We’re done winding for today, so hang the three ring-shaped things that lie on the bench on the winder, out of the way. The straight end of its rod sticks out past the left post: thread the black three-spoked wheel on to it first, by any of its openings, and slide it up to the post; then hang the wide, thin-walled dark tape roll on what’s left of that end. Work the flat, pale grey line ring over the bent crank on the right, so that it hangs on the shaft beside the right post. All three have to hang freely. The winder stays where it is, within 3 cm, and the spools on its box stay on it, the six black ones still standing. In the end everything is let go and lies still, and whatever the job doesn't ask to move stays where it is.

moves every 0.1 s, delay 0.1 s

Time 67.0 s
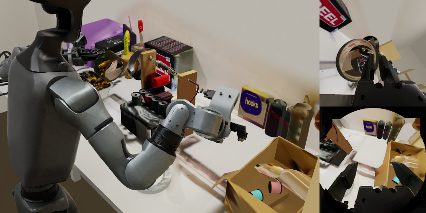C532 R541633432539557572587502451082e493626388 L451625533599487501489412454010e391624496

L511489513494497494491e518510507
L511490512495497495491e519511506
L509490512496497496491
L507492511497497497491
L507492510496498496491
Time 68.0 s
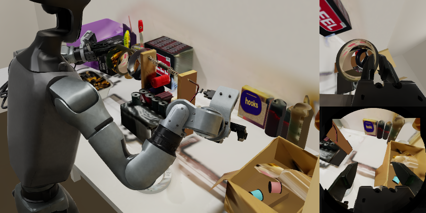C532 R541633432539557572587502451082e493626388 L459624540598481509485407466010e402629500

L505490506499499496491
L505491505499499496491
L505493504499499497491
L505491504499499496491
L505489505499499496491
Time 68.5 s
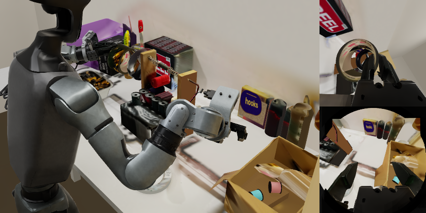C532 R541633432539557572587502451082e493626388 L461624542598481511486406468010e404629501

L505489505499499495491
L505489504499499495491
L505489504499499495491
L505489504499499496491
L505488505499499496491
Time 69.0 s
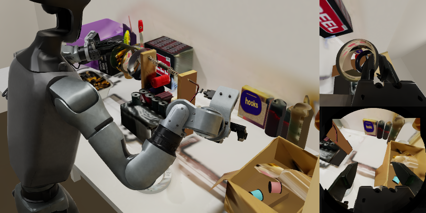C532 R541633432539557572587502451082e493626388 L462623543597480513485406470010e406629502

L505489505499499495491
L504489504500500495491e510501502
L503490503500500496491
L501491501501500497491
L500492501
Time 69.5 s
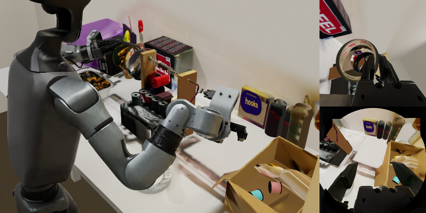C532 R541633432539557572587502451082e493626388 L464622545597479514483405472010e409629502

L501491501501500497491
L501491500502500497491
L500492500
L500494500
L500496501
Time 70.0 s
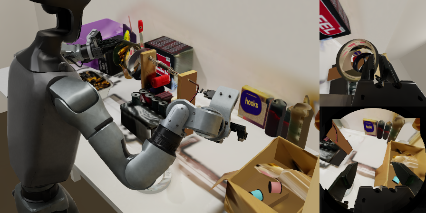C532 R541633432539557572587502451082e493626388 L464622545596478514482406472010e409629502

L500497501
hold
hold
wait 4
L504500496500505501491
L507499493500510502491
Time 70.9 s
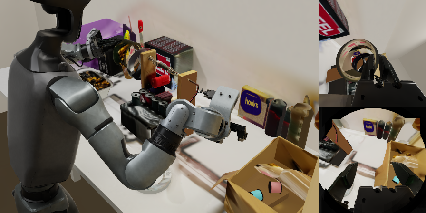C532 R541633432539557572587502451082e493626388 L464621545596476514481406471010e409629503

L510503490500512503491
L510508490499510503491
L510509490498508502491
L507506492499506502491
L506504493499505502491
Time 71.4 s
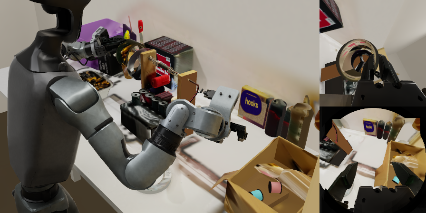C532 R541633432539557572587502451082e493626388 L468620542597476500477406473010e412623507

L506504494500505501491
L506503494500505501491
L506504495500504501491
L505504495500503501491
L505504496500503501491
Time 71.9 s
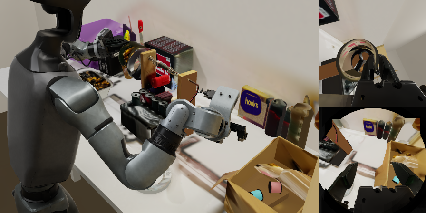C532 R541633432539557572587502451082e493626388 L471620540597476494476406475010e415621508

L504505496
L504506496
L504505496499502500491
L504505495e501498501
L503504497
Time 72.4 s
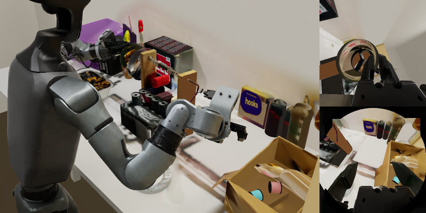C532 R541633432539557572587502451082e493626388 L473621538597477491475406476010e416621508

L503503497499501500491
L503504497500502500491
L503504497
L504505497
L504505497500501501491
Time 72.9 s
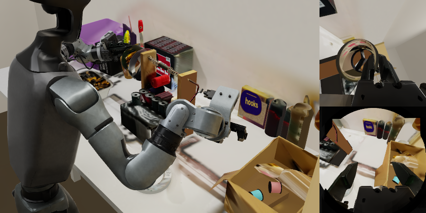C532 R541633432539557572587502451082e493626388 L474622537597477489475406476010e416620509

L503504497
L502503497
L502503498
L502503498
L502503498
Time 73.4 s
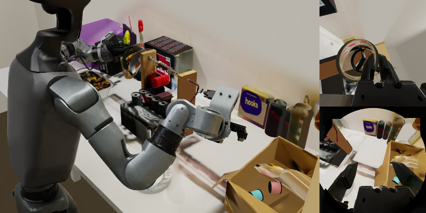C532 R541633432539557572587502451082e493626388 L474623537597477488475406476010e417621508

L501503499
L501502499
L501502499
L501502499
L501502499
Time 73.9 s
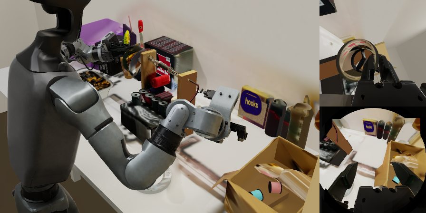C532 R541633432539557572587502451082e493626388 L474623537596477488474406476010e417621508

hold
L501501499499501500514
L501501499499501500513
L500501499499501500510
L498498501
L498497503
L498497503
